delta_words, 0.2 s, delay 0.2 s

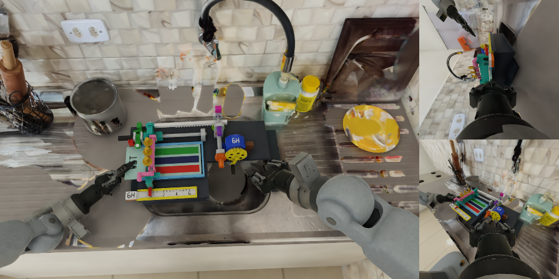R 102 777 342, -49 68 55, 76 1 65, 26. L -226 880 401, 73 0 68, -2 100 2, 4. Camera 952, 0 88 48, 100 0 0

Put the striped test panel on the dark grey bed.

R right 0 tipaway 0 open 1 L right 8 near 1 tipaway 0 close 4
